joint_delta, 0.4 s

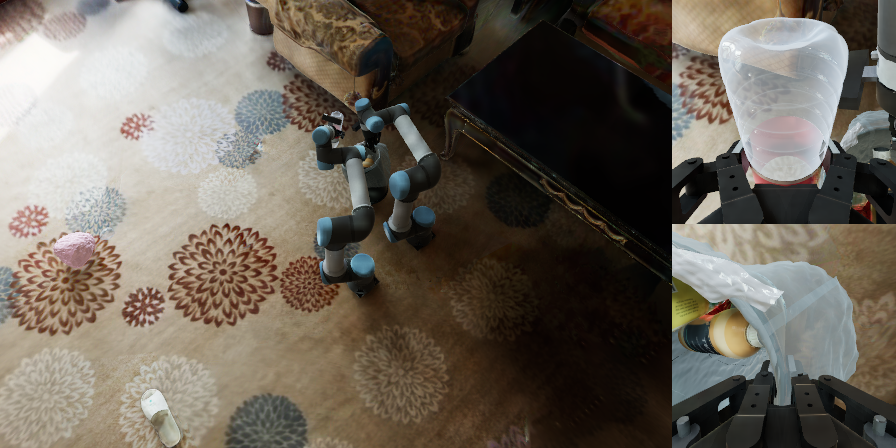R joints -198 -88 93 -76 -99 -24, 431 -248 301, -34 -4 -94, 12 -99 0, 7. L joints -213 -89 93 -136 -107 23, 565 -87 459, 38 -59 -71, -87 -48 -6, 57. Camera -600 867 2345, 36 -29 -89, -64 -77 0

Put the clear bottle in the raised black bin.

R500500500500500500493 L387371721311500183460
